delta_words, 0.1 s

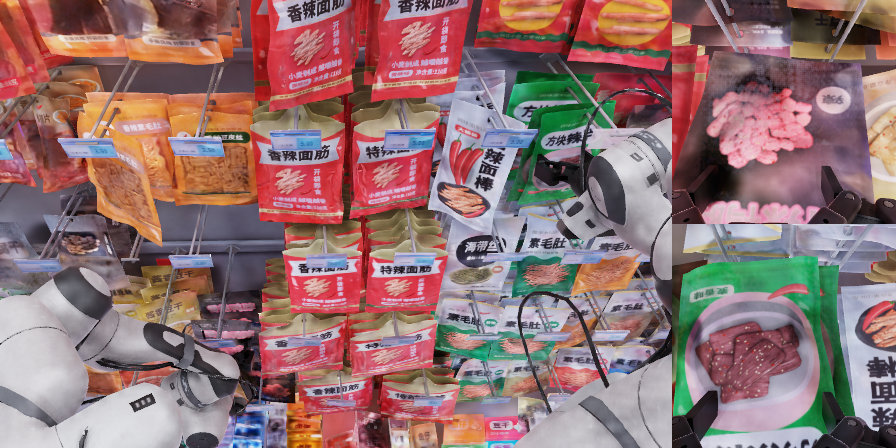R 456 708 880, -12 32 94, -99 0 -12, 88. L -269 1315 829, -1 37 93, -100 1 -1, 88. Camera 2076, 1 72 70, 100 -1 0

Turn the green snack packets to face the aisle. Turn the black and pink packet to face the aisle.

R right 11 down 6 away 4 tipnear 2 cw 4 L left 5 down 6 away 15 tipnear 1 ccw 1
